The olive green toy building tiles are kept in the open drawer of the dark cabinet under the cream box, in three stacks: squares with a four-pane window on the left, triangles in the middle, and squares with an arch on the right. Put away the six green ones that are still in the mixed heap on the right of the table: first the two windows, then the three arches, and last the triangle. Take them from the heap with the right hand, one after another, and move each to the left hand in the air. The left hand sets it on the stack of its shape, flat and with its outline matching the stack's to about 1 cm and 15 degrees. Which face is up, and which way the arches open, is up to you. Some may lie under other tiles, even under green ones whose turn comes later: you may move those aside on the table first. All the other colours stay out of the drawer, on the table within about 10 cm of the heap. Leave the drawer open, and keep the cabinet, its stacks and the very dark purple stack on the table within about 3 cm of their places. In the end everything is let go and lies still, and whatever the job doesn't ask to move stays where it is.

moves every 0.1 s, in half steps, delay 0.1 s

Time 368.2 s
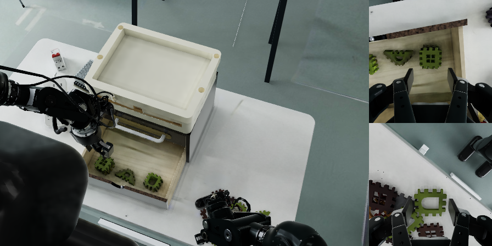C560 R529779311506600507405508470050e556666279 L435748369500600498588499452076e396635352

R500500500500500500485 L509476496499494492519
R500500500500500500492 L520468490496488484500
R500488500500500500492 L528458483491480476500e469468491
R500476500500500500492 L535452480488476468500e460470490
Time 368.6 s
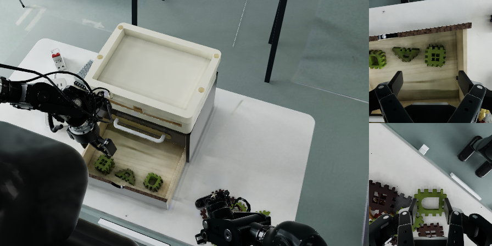C560 R529779310506600506405507470047e557665278 L439742366511599495591488460087e392632351

R490452512505500507490 L533446481486474469500
R478434527509500514490 L535442478483472468500
R448424543517500528490e518450480 L537438479481472467500
R421420558523502543490e516456475 L535436480479472467500
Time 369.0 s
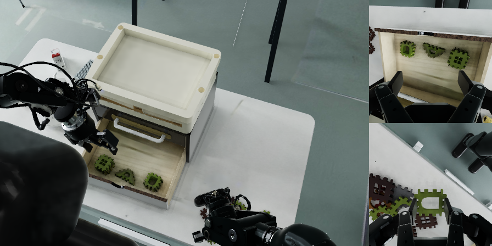C560 R522768313493599511405497470047e559660275 L446731361535593487591463482087e382627349

R417412564524502546490 L535434480478474470500
R424408559522504545490 L535434478476476471500
R426400554522502545490 L533430479475478469500
R429396550521502543490 L531430480473478469500
